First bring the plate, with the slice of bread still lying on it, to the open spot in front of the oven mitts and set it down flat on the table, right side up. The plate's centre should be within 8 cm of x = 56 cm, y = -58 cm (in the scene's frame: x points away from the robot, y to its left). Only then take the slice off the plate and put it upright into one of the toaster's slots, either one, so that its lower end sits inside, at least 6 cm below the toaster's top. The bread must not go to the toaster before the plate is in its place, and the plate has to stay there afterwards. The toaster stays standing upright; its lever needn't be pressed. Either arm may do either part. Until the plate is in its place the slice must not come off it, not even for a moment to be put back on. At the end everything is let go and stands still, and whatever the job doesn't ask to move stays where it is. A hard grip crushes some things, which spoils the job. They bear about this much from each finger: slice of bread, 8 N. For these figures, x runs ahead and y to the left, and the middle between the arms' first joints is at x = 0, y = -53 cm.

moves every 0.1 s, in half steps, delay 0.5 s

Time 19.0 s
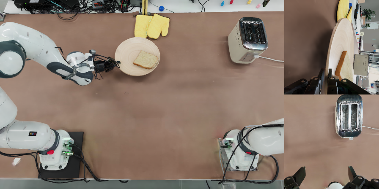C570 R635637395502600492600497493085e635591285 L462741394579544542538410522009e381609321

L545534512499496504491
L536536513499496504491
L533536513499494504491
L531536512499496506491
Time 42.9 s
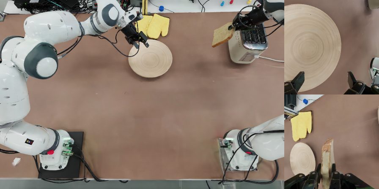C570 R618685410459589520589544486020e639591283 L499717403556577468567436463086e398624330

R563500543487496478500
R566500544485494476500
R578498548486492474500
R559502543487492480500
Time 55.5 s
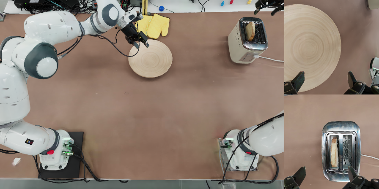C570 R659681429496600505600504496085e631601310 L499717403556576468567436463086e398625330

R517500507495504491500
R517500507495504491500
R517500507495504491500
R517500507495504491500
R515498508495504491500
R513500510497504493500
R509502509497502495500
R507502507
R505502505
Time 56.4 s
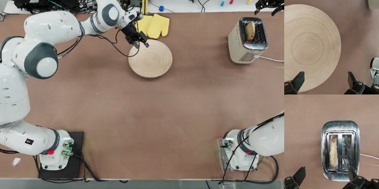C570 R660681428497600504600503495085e631601310 L499717403556576468567436463086e398625330

R505500505
R506500503
R506500503
R506500503
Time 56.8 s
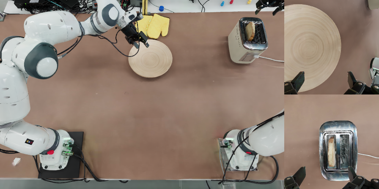C570 R661681429499600503600501494085e630602312 L499717403556576468567436463086e398625330

R504500503
R504500503
R504502503
R504502503
R504502503
R504502503
R504500503
R504500503
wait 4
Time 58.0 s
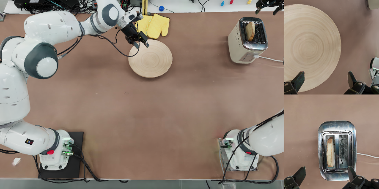C570 R662681430500600502600500494085e630603313 L499717403556576468567436463086e398625330

done
